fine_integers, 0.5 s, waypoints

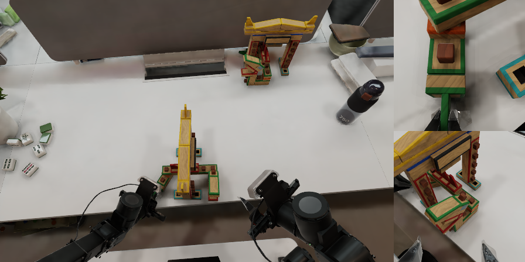R 182 -163 259, 62 54 -57, 65 -76 -2, 50. L 252 122 23, 59 -38 -71, -55 -83 -1, 6. Camera 39 -28 903, 46 -1 -89, -7 -100 -2
18186,-16337,25860,-23733,-8585,-12309,4983,25239,12181,2349,26109,-7872,10705,559

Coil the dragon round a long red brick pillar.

18375,-16311,26147,-23658,-8649,-12502,5018,24596,9583,2353,28244,-2863,11580,0
